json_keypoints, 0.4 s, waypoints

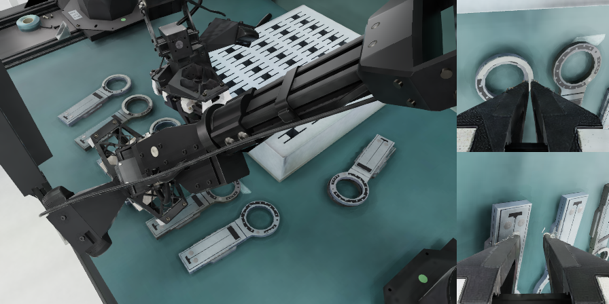R -207 -19 32, 0 60 -80, -17 79 59, 16. L -86 -34 60, 1 -30 -95, 3 -95 30, 0. Camera -301 -386 510, 39 51 -77, 79 -62 -1
{"right": {"points": [-206.5, -90.7, 128.2, -203.8, -33.3, 21.3, -209.8, -4.6, 42.7]}, "left": {"points": [-86.6, 2.2, 174.2, -85.3, -43.5, 62.8, -85.9, -24.5, 56.7]}}

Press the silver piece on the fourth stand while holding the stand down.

{"right": {"points": [-205.6, -94.6, 118.4, -202.2, -38.1, 11.0, -208.5, -9.4, 31.9]}, "left": {"points": [-78.9, 6.6, 134.4, -77.2, -35.1, 21.5, -77.7, -15.8, 16.1]}}
